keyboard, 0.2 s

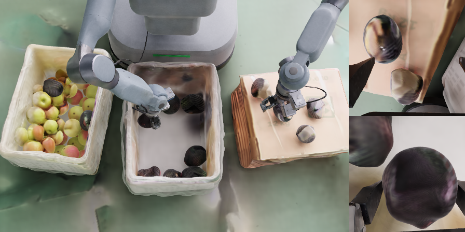R -77 1810 636, -11 99 3, 55 9 -83, 78. L 416 1584 611, 2 100 0, -94 2 -34, 99. Camera 1924, 2 94 34, 100 -2 0

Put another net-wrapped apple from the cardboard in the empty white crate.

R> a1 f5 x11 L> d16 f4 w7 q2 x1
